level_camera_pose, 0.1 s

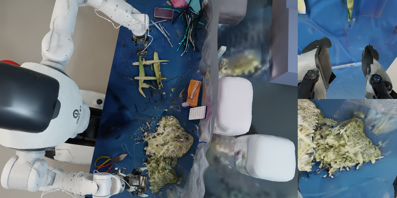R 0 1094 -174, 82 57 -1, -2 1 -100, 120. L -48 1173 615, 1 100 3, -100 1 -2, 36. Camera 1315, 0 98 22, 100 0 0
R500773206582557499498501400120 L488793404501600503400501498036

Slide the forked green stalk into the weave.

done
